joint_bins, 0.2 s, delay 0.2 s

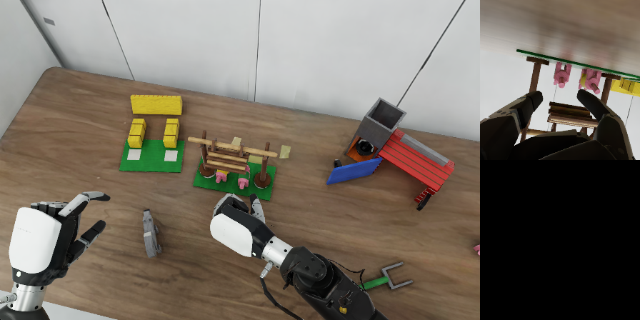R joints -30 -24 57 -1 -132 -7 -8, 454 21 47, 96 6 -29, -13 97 -20, 41, tips -10 124 180, -7 185 174, -12 129 110, -34 125 105, -51 127 109. L joints 24 21 4 -42 55 4 2, 327 247 165, 64 -48 -60, 64 -11 76, 44, tips 55 124 171, 51 189 164, 41 132 105, 62 129 97, 78 128 96. Camera 169 -42 764, 46 10 -88, 22 -98 0

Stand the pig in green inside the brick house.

127 128 129 127 130 127 130 94 128 128 128 128 128 128 128 128 128 128 128 128 128 128 128 128 128 128 128 128 128 128 124 128 128 128 128 128 128 128 128 128 128 128 128 128 128 128
